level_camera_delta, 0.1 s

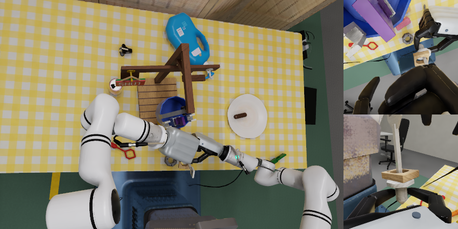R 268 853 -69, -78 13 -61, -62 -10 78, 17, tips -7 80 132, -5 121 138, -14 89 85, -32 88 81, -51 93 79. L 203 751 -47, 3 96 -28, 93 -12 -33, 71, tips 13 52 135, 14 140 143, 20 86 84, 37 87 77, 56 94 73. Camera 1032, 25 96 10, 97 -25 0

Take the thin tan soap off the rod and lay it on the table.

R500500500500500500483t500500500i500500500 L524516495491493506499t500500500i500500500
